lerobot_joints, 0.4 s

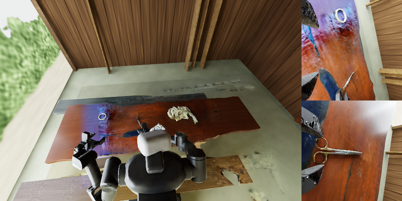R joints -48 -10 89 -65 -72 5 -35, 542 94 11, 72 32 -62, 40 -92 -1, 63. L joints 12 15 45 -132 -18 54 -80, 379 449 252, 76 -29 -58, -38 -92 -3, 92. Camera -124 19 1306, 63 -4 -78, -8 -100 -2
{"right_j1.pos": -47.8, "right_j2.pos": -9.9, "right_j3.pos": 89.1, "right_j4.pos": -64.6, "right_j5.pos": -71.5, "right_j6.pos": 4.8, "right_j7.pos": -34.7, "right_grip.pos": 68, "left_j1.pos": 12.3, "left_j2.pos": 15.3, "left_j3.pos": 45.3, "left_j4.pos": -132.3, "left_j5.pos": -18.0, "left_j6.pos": 53.6, "left_j7.pos": -79.7, "left_grip.pos": 100}

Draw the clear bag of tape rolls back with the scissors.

{"right_j1.pos": -47.6, "right_j2.pos": -9.6, "right_j3.pos": 89.2, "right_j4.pos": -64.2, "right_j5.pos": -71.3, "right_j6.pos": 4.7, "right_j7.pos": -34.5, "right_grip.pos": 31, "left_j1.pos": 12.3, "left_j2.pos": 15.3, "left_j3.pos": 45.3, "left_j4.pos": -132.3, "left_j5.pos": -18.0, "left_j6.pos": 53.6, "left_j7.pos": -79.7, "left_grip.pos": 100}
